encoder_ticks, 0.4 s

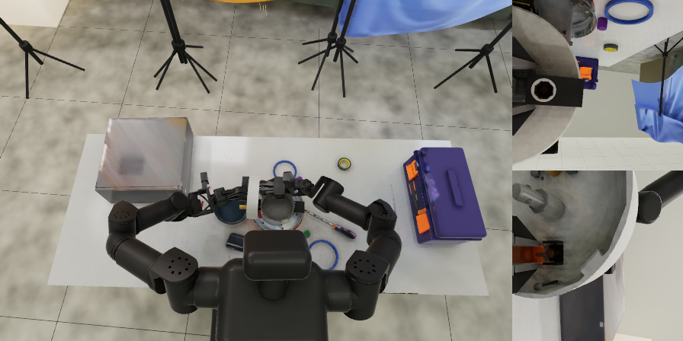R joints -50 -36 88 -78 -49 -20 33, 407 44 181, 5 97 -23, 100 -5 -1, 17. L joints -59 59 -104 -91 138 23 -42, 381 100 202, 30 -95 -4, 8 -2 100, 34. Camera -19 35 1404, 38 1 -92, 3 -100 0
1483,1638,3054,1162,1489,1825,2422,17,1382,2723,870,1010,3622,2310,1576,34

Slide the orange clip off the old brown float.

1491,1565,3053,1127,1483,1799,2441,0,1382,2723,870,1010,3622,2310,1576,0
